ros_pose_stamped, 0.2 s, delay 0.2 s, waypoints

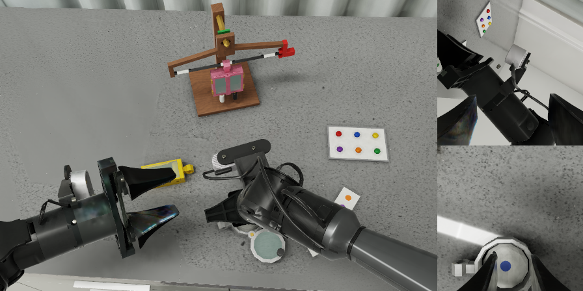R 233 -16 54, 28 9 -95, 29 -96 -1, 25. L 195 107 190, 46 -86 -23, 50 4 86, 57. Camera -1 -5 715, 46 7 -88, 6 -100 -4
right_pose: {position: {x: 0.2333, y: -0.0159, z: 0.0544}, orientation: {x: -0.978, y: -0.145, z: -0.149, w: 0.026}}
right_gripper: {position: 0.0251}
left_pose: {position: {x: 0.1951, y: 0.1067, z: 0.1898}, orientation: {x: 0.693, y: 0.364, z: 0.003, w: 0.622}}
left_gripper: {position: 0.0572}

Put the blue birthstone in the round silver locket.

right_pose: {position: {x: 0.2994, y: -0.0997, z: 0.0783}, orientation: {x: -0.984, y: -0.082, z: -0.155, w: 0.016}}
right_gripper: {position: 0.0231}
left_pose: {position: {x: 0.1952, y: 0.1066, z: 0.1903}, orientation: {x: 0.693, y: 0.362, z: 0.000, w: 0.623}}
left_gripper: {position: 0.0575}
